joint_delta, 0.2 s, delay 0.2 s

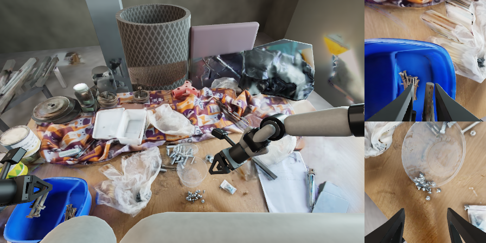R joints -61 41 -92 -89 87 31 -15, 383 -56 133, -7 58 -81, 56 -65 -51, 49. L joints 53 59 70 -120 53 69 -48, 296 468 170, 45 -31 -83, 0 -94 35, 25. Torso joints 707. Base. Camera 65 60 691, 70 0 -71, 0 -100 0

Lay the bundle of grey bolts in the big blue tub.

R482482478497483529566499 L492475465487378481521490 B500500500
